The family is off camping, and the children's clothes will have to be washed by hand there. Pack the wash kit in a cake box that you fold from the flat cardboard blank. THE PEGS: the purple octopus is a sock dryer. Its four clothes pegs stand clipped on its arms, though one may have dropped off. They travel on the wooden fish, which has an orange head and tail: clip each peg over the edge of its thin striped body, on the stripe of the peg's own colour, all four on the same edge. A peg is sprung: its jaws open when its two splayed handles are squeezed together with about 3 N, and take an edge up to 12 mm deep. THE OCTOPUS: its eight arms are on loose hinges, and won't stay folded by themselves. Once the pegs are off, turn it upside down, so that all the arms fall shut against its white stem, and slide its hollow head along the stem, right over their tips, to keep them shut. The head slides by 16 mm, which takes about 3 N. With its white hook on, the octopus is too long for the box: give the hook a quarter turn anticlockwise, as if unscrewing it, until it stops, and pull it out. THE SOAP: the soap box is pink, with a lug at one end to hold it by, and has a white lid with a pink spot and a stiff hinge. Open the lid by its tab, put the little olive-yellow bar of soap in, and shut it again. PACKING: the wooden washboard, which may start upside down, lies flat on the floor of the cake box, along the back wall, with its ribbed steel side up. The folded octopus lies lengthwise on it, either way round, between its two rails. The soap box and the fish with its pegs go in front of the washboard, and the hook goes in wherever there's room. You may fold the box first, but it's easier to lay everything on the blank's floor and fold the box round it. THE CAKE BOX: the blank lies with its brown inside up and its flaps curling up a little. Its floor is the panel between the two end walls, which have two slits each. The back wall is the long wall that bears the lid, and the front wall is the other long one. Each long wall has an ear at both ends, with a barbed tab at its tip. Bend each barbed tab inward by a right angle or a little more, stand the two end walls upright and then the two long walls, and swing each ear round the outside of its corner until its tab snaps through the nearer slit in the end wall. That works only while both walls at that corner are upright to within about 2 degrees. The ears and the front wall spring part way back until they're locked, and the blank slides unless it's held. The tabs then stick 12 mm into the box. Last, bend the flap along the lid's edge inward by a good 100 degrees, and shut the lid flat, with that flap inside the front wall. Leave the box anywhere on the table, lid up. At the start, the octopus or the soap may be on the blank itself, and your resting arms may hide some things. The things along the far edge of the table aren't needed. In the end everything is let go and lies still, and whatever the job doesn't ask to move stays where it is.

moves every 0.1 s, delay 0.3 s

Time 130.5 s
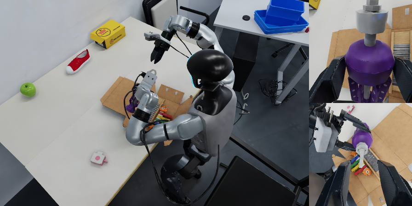C554 R497672429454569444462542583035e555647440 L486698414498569572587537467057e481683345

R498506498499501496500 L498499502e499494495
R498507499499501496500 L498500502e499493495
R498507499499501496500 L500500503
R498507499499501496500e496496496 L500500503
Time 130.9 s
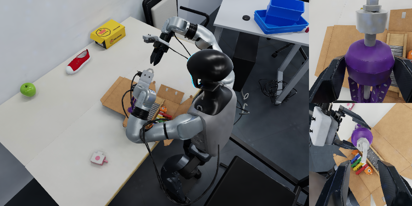C554 R496674428457570443465545582035e553648440 L485698413500571570591528471057e481683347

R499504500e498495496 L497499501
L497499501
R499499498 L498499501
R499497498
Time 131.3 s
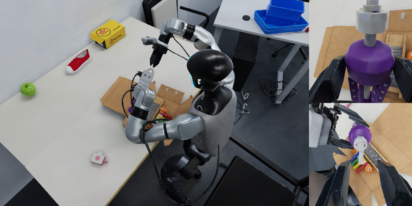C554 R496677429459572444468547582035e552648439 L486698414502571571591528470057e481682347

R498497498
R499498499
hold
hold
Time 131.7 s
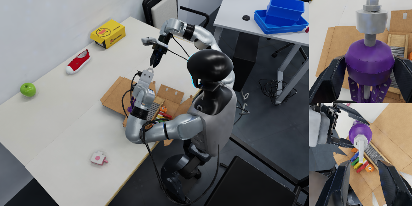C554 R496677428460572443469547582035e552647439 L485698414500570571591529471057e481682346

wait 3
R496507492499501500500
R493514484
R492516480
R492514482
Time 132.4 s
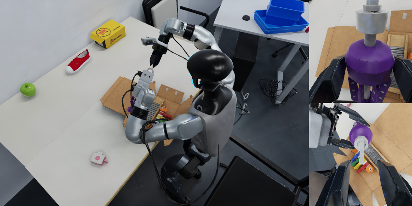C554 R496677428459572444469547583035e552648439 L485698414500570571591529471057e481681346

R494509487 Le499493495
R496505492 Le499492495
R499502496499500499466
R500501497499500499466 L502501501
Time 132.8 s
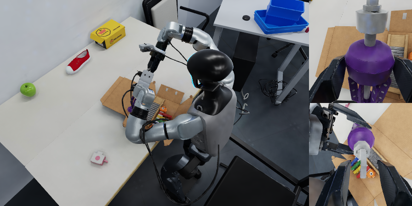C554 R493683423459572444470547583035e551651440 L485698414500570571591529471057e481681346

R500501499499500499480
hold
hold
hold
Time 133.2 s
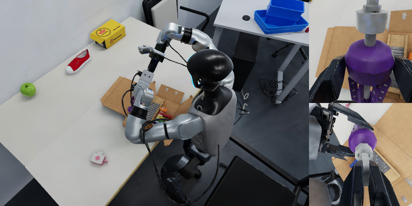C554 R492683422459572444470547583006e550651440 L485698414501570571591529471057e480680345

R501498500
R502496502
R502497502503494505495 L500500499498502499490
R501497502507489509495 L499501499497504497490
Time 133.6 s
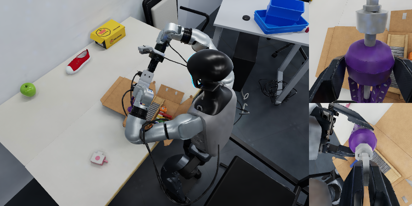C554 R492683422459572443470548582006e550651440 L485698414501570571591529471057e480679345

R501498501509485513495e510496503 L499501499496505496490
R500499501509485513495 L499503499496505495490
R500499501510484513495 L499502499496505496490
R500499501510484514495 L498503499496504496490
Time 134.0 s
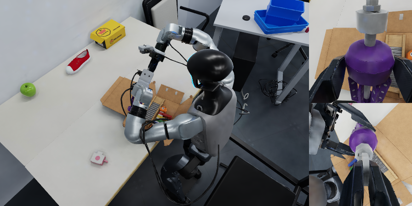C554 R493683422460571443460543581006e551651440 L486697414505571570591526467057e480677344

R500498501510484514495 L499502499496504496490
R500498501509484514495 L499502498496505495490e500491498
R500498501510484514495 L498502498496505495490
R500498501510483514495 L499502499496505495490
